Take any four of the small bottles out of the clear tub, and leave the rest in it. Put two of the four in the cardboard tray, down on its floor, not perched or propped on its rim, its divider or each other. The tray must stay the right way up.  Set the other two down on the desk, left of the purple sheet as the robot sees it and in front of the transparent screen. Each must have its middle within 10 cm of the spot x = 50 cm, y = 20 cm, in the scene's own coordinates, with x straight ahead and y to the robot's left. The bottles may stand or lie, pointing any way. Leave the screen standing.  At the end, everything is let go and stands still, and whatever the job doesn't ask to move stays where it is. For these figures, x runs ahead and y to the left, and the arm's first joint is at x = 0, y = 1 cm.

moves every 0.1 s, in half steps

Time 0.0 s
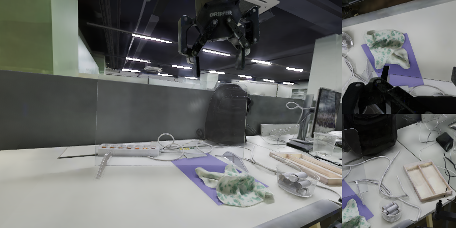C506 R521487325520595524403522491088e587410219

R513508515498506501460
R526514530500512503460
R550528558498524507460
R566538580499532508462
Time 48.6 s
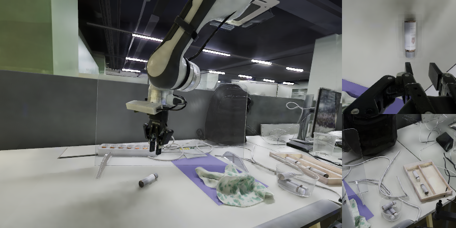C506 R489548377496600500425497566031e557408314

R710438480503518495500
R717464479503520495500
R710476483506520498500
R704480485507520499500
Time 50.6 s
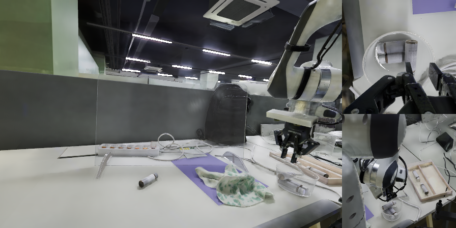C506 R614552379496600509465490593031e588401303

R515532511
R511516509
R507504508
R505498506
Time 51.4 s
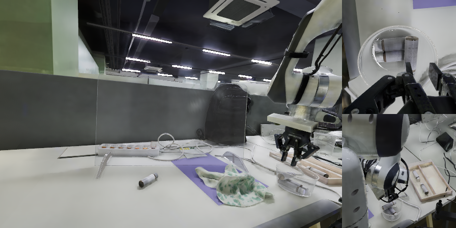C506 R616555381496599510465490593031e590403306

hold
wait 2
R499518498
R499536498
R497536497
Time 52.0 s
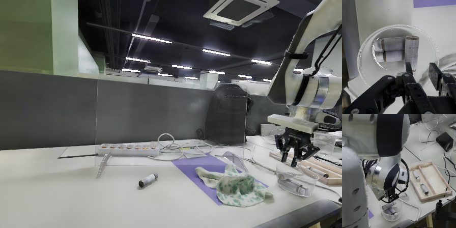C506 R616556381496599510465489593031e591403307

R497546497
R497544500
R497542503
R497530505
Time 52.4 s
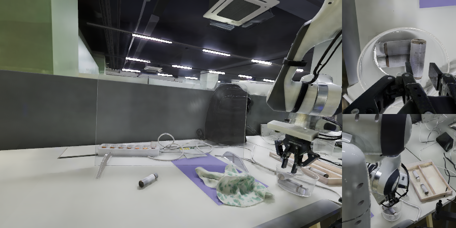C506 R616562379496599510465490593031e592406311

R497526505
R495524507
R495524507
R495522507
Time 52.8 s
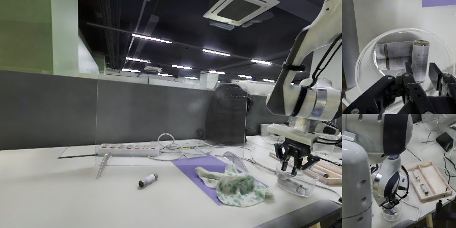C506 R616565379496599510465490593031e594408313

R495522507
R495522507
R495518507
R494514505
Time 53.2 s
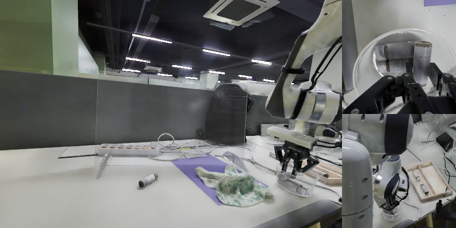C506 R616567380496599509465490593031e595409315

R494510505
R494506505
R494504505
R494504505
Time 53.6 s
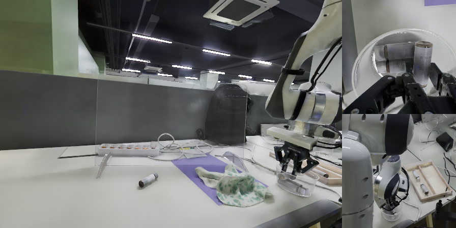C506 R616567380496599509465490593031e595410315

R494504505
R495504504
R497502503
hold
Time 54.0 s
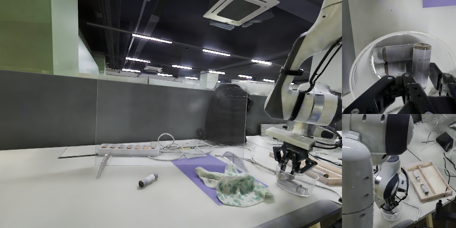C506 R616568380496599510465490593031e595410316

hold
hold
hold
R500498500500500500469
R500500500500500500469
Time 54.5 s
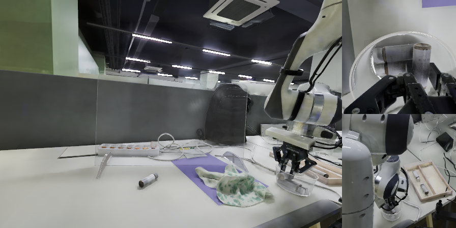C506 R615568380496599510465490593026e595410316

R502500499500500500472
R502500499500500500478
R502500499500500500478
R502500499500500500478
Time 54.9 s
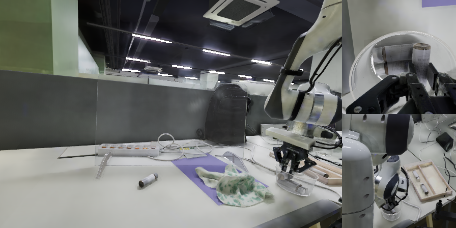C506 R616568380496599510465489593022e595410315

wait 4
R499482498
R499464498
R499430498
R499398498
R487366490
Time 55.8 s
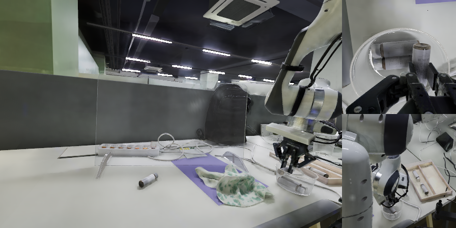C506 R616562383496599511464488593022e593407312

R477346483496498501490
R427360471493494498490
R380384459490488495490
R333424451488484495490
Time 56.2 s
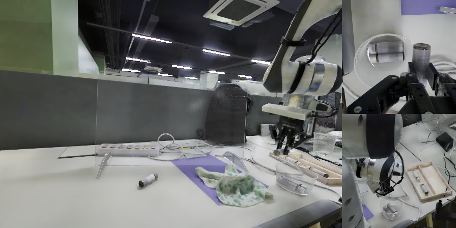C506 R607544384496599510460489591022e584399300

R308454446488482495490
R305474446488480495490
R312482448486480493490
R319486450488480492490
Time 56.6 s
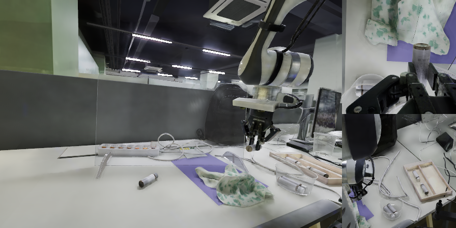C506 R576542380496600506448493585022e575396293

R325486450491482492490
R328488450491482492490
R329492449491480492490
R332496449493480492490
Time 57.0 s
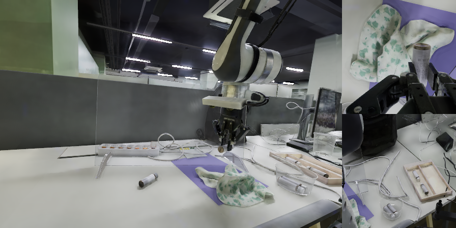C506 R547542374497600503438496578022e569396292

R332500455493480492490
R332506458495480494490
R328514460495480494490
R333528462493482495490
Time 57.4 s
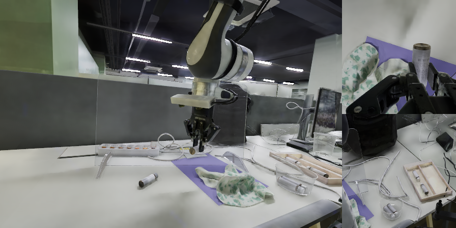C506 R520542368498600503428497570022e564397294

R338540465493482495490
R365560472493486495490
R390576479495488494490
R421588489495494494490
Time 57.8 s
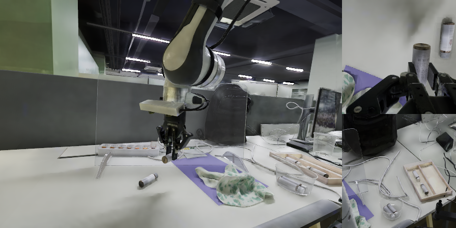C506 R499549362498600501422498562022e558402303

R445596497496496495490
R466590506
R478584508
R487570509
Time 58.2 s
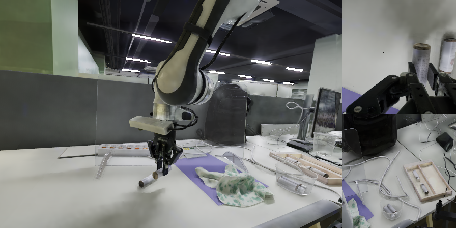C506 R493561361499600498420500561022e553409314

R489558509
R494546508
R497538508
R498532507
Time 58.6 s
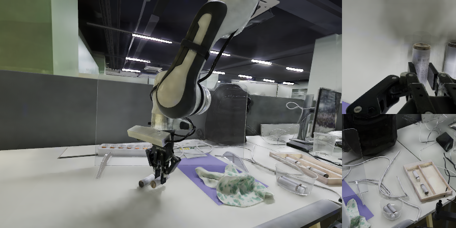C506 R492568361499600498420500561022e551414319

R500528506505502496490
R500524506505502496490
R501520504
R502518506
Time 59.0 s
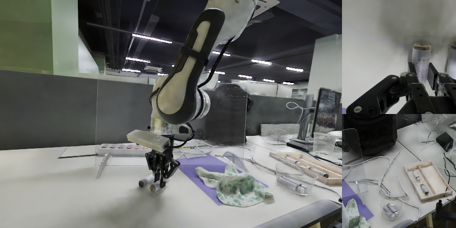C506 R492572361499600498420500561022e549416320

R502516506
R502512506
R502508506
R502504506
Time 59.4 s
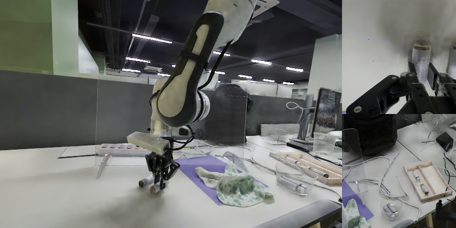C506 R492573361499600498421500561022e548417321

R502504506
R501502504
R500502500
hold
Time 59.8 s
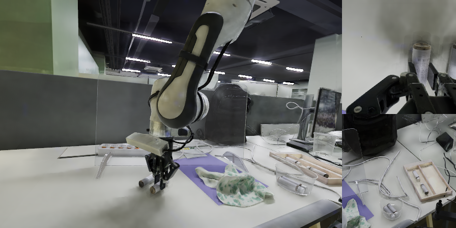C506 R492573362500600500421500561022e547417320

hold
hold
hold
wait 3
R500500500500500500514
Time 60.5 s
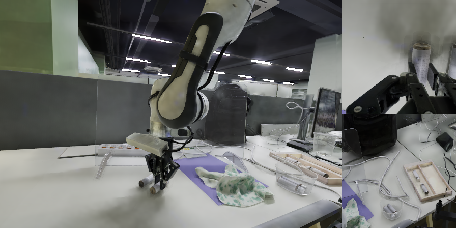C506 R492573362500600500421500561022e547417320

R500500500500500500510
R500500500500500500510
hold
hold
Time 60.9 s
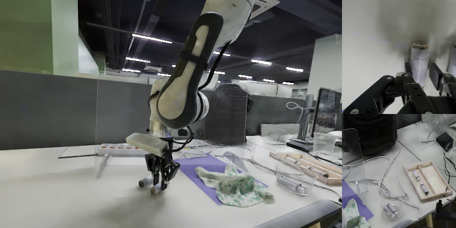C506 R492573362500600500421500561032e547417320

hold
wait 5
R500484500
R500470500
R502444499
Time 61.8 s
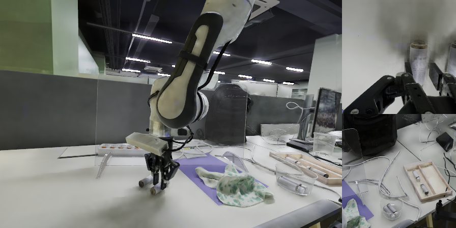C506 R492573362500600500421500561032e547416320

R503420497
R509400492
R516390488
R523398483496496495500
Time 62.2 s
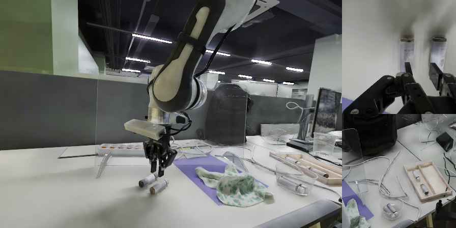C506 R489562365498600501422498563032e551411316

R526408478496496495500
R527436476496496495500
R526462475496496495500
R524480476496496495500
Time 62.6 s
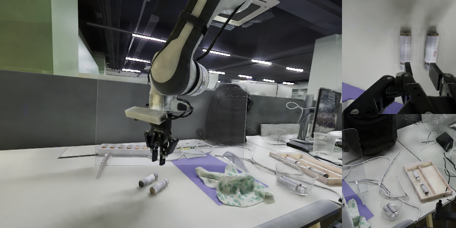C506 R490553365498600502422497562032e554406310

R520488477495498497500
R519490479495498497500
R517488483495498497500
R515488487
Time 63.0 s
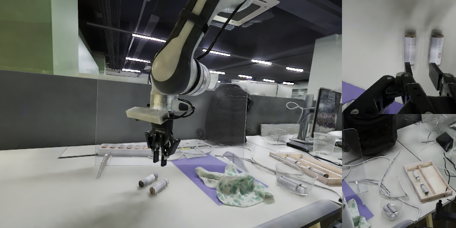C506 R491553363499600500421499562032e554406309

R511488491
R506492495
R502496496
hold
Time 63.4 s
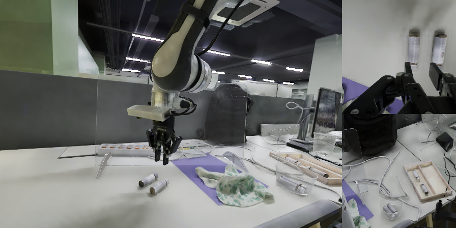C506 R493552362500600500421500561032e555404307

hold
R498504501
R497502503
R497502503
R497502503
R497502503
R497502503
R497502503
R497502503
R497502503
R497502503
R497502503
R497502503
R498504501
hold
R498504501
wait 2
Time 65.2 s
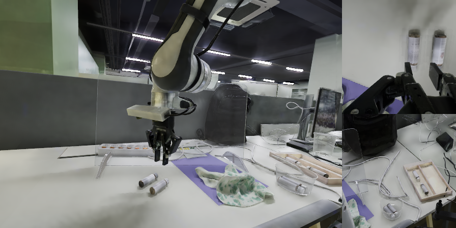C506 R492552362500600500421500561032e555404307

done
